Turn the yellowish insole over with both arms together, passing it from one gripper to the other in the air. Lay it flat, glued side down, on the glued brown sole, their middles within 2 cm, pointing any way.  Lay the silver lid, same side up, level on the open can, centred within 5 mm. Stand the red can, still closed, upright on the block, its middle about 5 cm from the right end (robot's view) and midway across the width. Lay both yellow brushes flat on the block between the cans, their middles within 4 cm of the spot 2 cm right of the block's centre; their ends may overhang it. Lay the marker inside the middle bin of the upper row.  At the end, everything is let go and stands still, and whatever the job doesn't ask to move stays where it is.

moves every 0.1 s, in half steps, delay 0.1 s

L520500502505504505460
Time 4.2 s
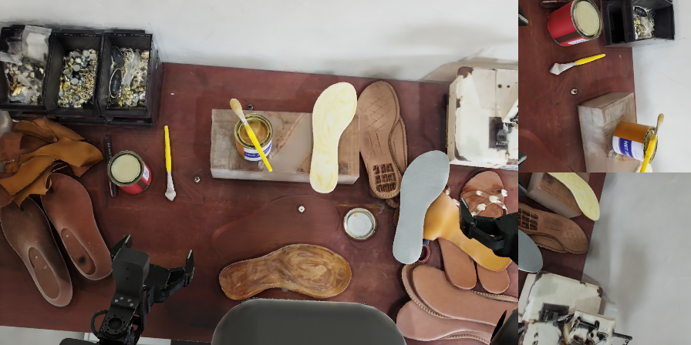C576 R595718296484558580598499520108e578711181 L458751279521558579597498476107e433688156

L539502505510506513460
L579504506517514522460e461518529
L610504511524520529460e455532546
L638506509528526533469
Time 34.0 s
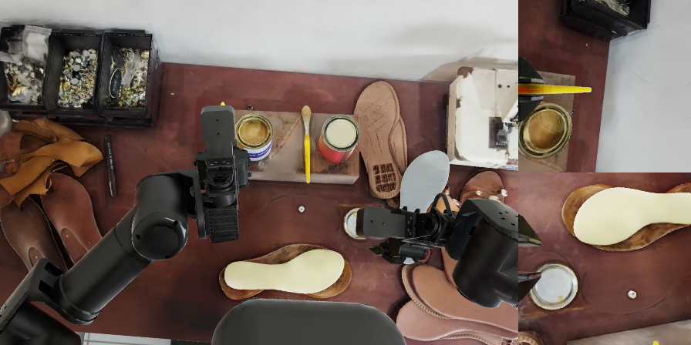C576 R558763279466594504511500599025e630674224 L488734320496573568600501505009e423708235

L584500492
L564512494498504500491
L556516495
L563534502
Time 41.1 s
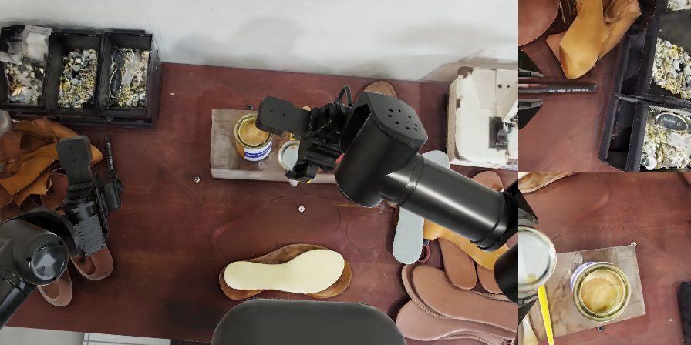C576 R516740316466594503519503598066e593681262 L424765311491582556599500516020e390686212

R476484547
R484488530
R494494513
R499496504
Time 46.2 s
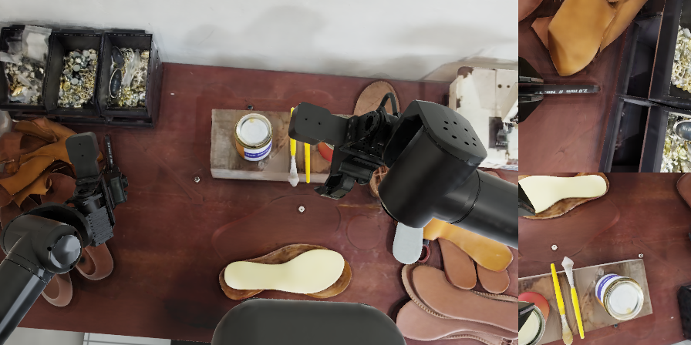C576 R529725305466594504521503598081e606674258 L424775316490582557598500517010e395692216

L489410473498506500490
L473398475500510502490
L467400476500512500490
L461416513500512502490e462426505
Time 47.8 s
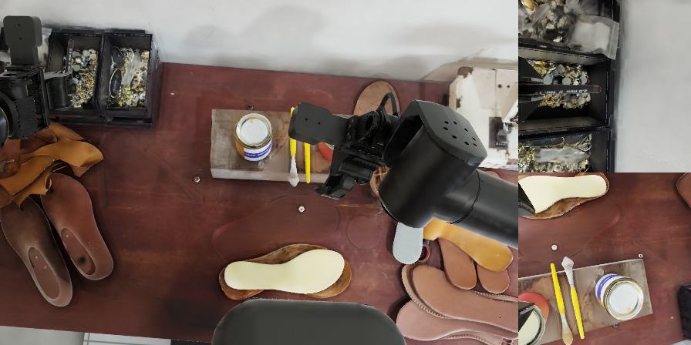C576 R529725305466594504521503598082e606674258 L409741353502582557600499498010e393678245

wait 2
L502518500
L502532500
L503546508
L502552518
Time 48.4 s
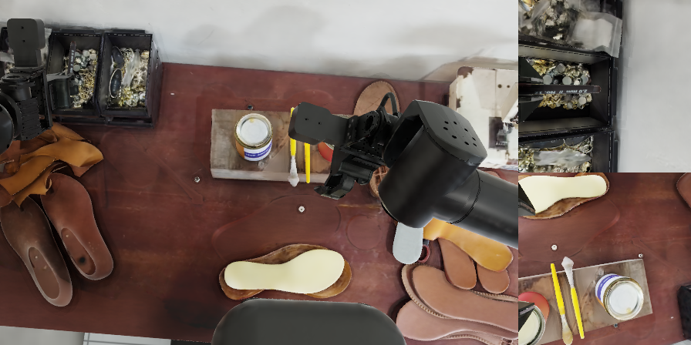C576 R529725305466594504521503598082e606674258 L409745354502582557600500498010e394679246

L502550518
L501544512
L500536504
L500526500
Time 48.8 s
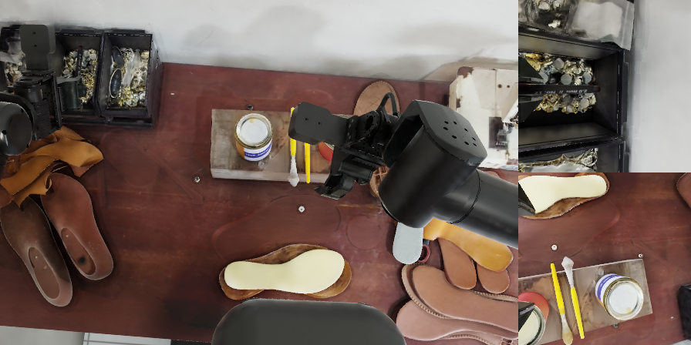C576 R529725305466594504521503598082e606674258 L409755357502583556600499498010e398682248

L498512500
L500506500
hold
hold
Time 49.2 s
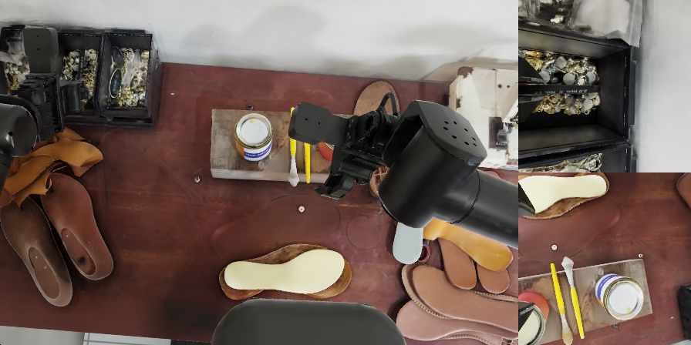C576 R529725305466594504521503598082e606674258 L409757357502583556600499498010e399683249

hold
hold
L500498500502502502514
L500498500502502502512
L499484490500500500509
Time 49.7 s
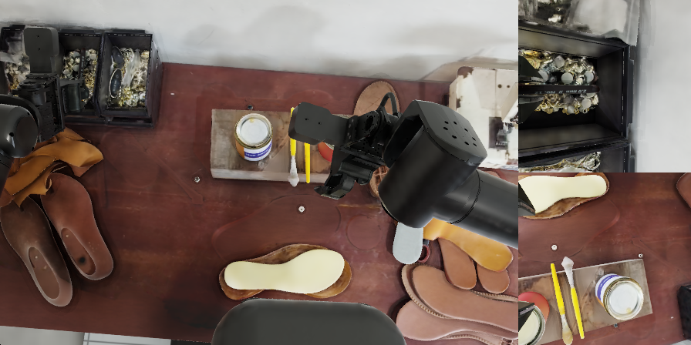C576 R529725305466594504521503598082e606674258 L409757357502582557600500497015e399683248

L500466482
L495434472
L495416460
L493416463
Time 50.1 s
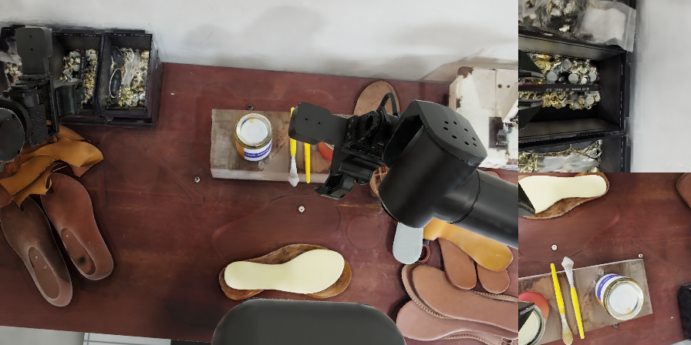C576 R529725305466594504521503598082e606674258 L410748352502583556600499498020e394680244

L496426466
L497450474
L496466484
L499486490
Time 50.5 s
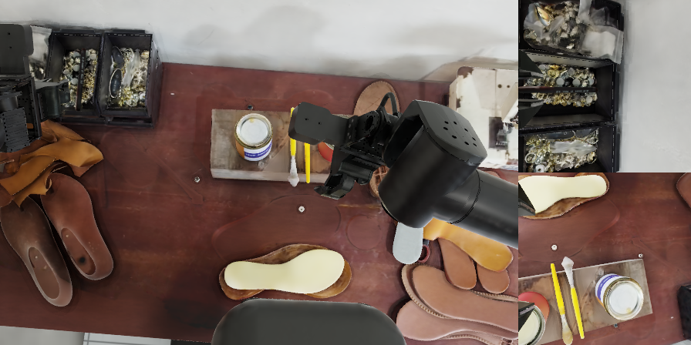C576 R529725305466594504521503598082e606674258 L409735346502582557600499498020e388674239

L498494498
hold
hold
hold
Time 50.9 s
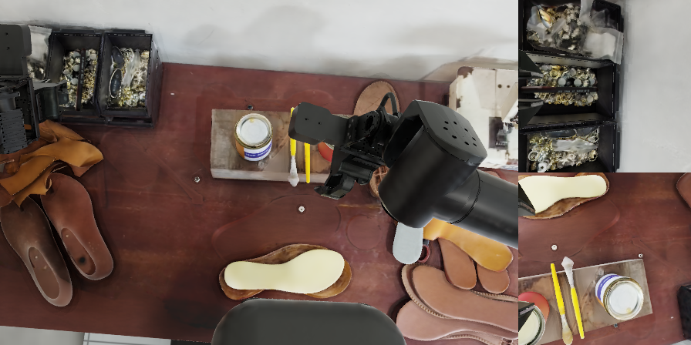C576 R529725305466594504521503598082e606674258 L409734345502582557600499497020e387674238

hold
hold
hold
hold
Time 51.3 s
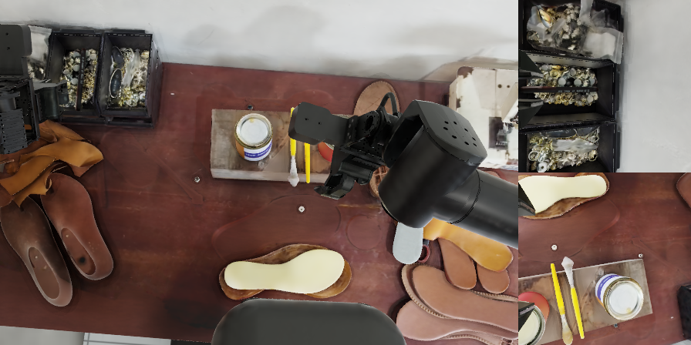C576 R529725305466594504521503598082e606674258 L409734345502582557600499497020e387674238

hold
hold
hold
hold
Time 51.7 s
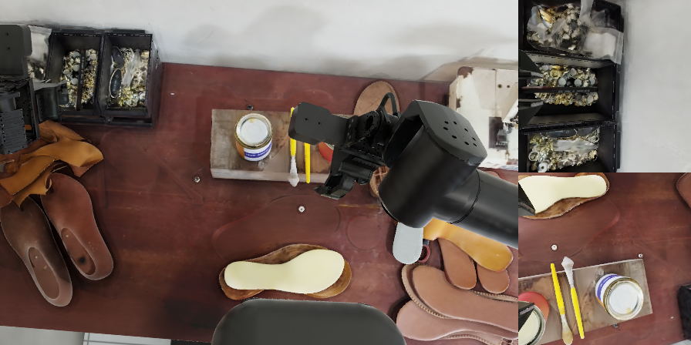C576 R529725305466594504521503598082e606674258 L409734345502582557600500497020e387674238

hold
hold
hold
hold
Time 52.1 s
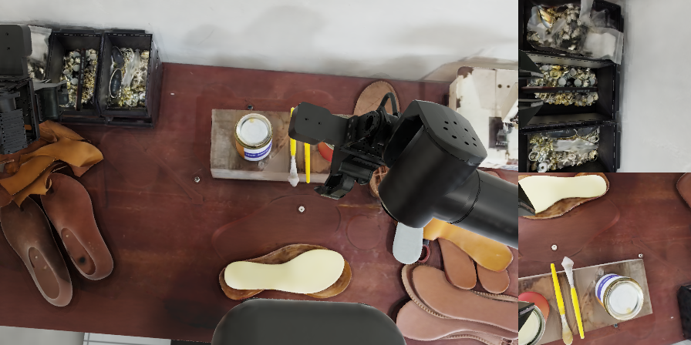C576 R529725305466594504521503598082e606674258 L409734345502582557600500497020e387674238

done
